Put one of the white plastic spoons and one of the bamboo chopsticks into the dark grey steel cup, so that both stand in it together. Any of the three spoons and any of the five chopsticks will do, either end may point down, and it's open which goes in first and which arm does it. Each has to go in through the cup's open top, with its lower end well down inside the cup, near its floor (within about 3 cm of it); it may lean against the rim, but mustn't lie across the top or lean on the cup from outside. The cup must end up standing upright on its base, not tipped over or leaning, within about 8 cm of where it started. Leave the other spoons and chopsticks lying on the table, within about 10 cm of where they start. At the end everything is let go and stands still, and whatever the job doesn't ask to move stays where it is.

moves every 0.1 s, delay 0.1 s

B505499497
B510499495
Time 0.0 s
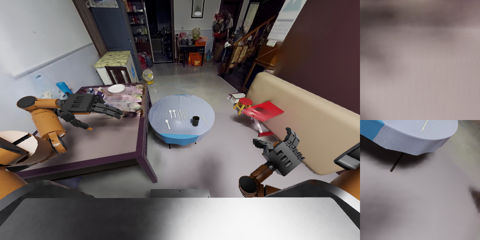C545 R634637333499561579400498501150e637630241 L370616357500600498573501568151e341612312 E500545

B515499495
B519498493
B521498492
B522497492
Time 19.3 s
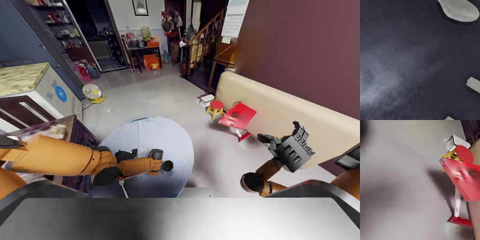C545 R635625338498561579400498499150e642632248 L392701328488599499406488468043e419619287 E500545

R500497500 L501507500
R500497500 L501505499
L501505500
R500497500 L500504500
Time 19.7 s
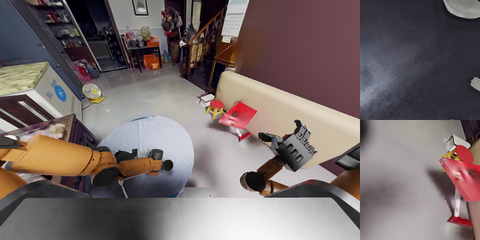C545 R635622341498561579400498499150e643631251 L392700330488599499406488468043e419618289 E500545

R500497500 L500504499
L501505500
L501503500
L500503500
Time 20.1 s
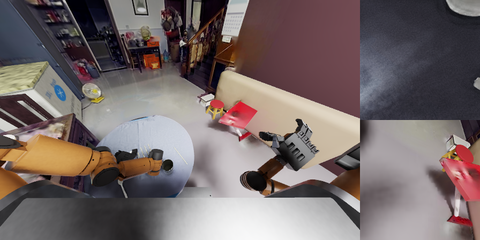C545 R636620341498562579400498499150e643631251 L392700330487599499406488468043e419618289 E500545

R500498500 L500503499
L501503499
L501503500
L500504500
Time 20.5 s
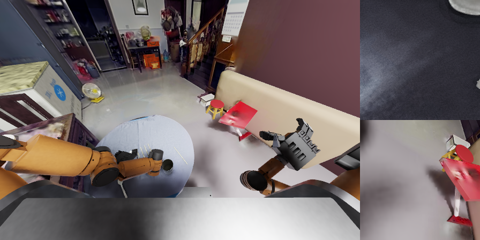C545 R634616338499562579400498500150e640628248 L391697329487599499406488469043e417615288 E500545

L500503500
L500503500
L500503499
L501504500
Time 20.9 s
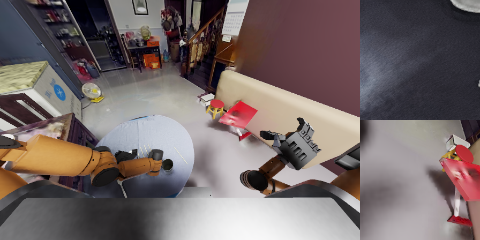C545 R634615338499562579400498500150e640628248 L391698329488599499406488469043e417615288 E500545

L501502500
hold
hold
hold
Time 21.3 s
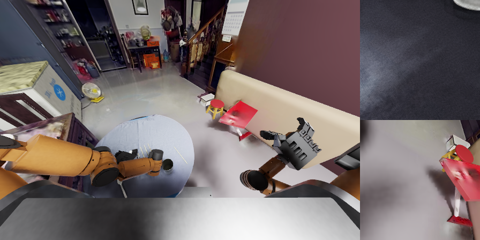C545 R634615338499562579400498500150e640628248 L391698329488599499406488469043e417615288 E500545

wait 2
L501501499
L501501498
L501502499
L502502499
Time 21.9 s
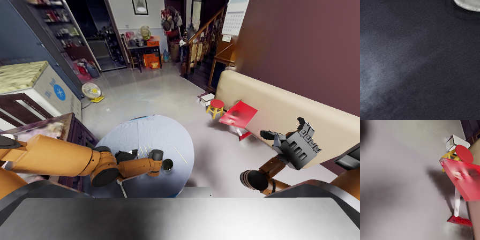C545 R634615338499562579400498500150e640628248 L391698329488599499406488469043e417616288 E500545

L501503499
L500503500
L500502500
L500502500
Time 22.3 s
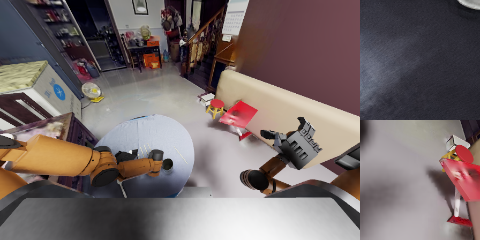C545 R635615341499561579400498500150e641630251 L392699331488599499406488469043e417617290 E500545

L500503500
L501503499
L501503500
L500502500
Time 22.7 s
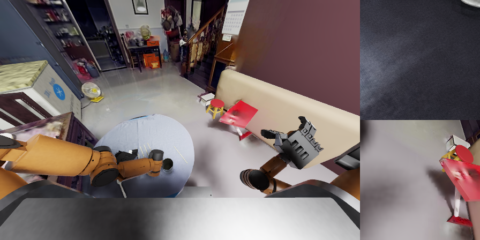C545 R635614341499561579400498500150e641630252 L392699331488599499406488469043e417617290 E500545

L500503500
L500503500
L500503500
L500502500
